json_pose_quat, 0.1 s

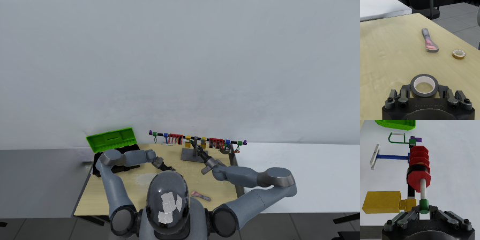R 529 -111 299, 80 59 8, -9 0 100, 18. L 351 6 28, -40 -70 -59, -87 50 0, 52. Camera -111 -51 1242, 68 2 -74, 0 -100 -3
{"right": {"position": [0.529, -0.111, 0.299], "rotation": [0.350, 0.291, 0.614, 0.645], "gripper": 0.018}, "left": {"position": [0.351, 0.006, 0.028], "rotation": [0.393, 0.446, -0.772, 0.227], "gripper": 0.052}}

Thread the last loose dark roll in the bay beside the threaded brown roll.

{"right": {"gripper": 0.000}, "left": {"position": [0.352, 0.006, 0.056], "rotation": [0.393, 0.445, -0.772, 0.229], "gripper": 0.011}}
